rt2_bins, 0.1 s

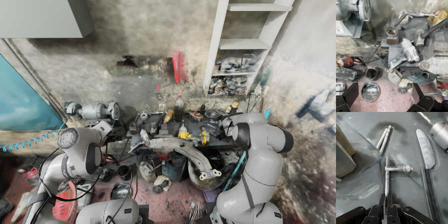R 577 -424 18, 35 32 -88, 68 -73 1, 6. L 351 362 414, 50 0 -87, 2 -100 2, 88. Camera -57 32 1088, 67 0 -74, -3 -100 -2

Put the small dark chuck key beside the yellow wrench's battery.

0 128 128 127 128 128 128 241 128 127 126 130 130 125 6
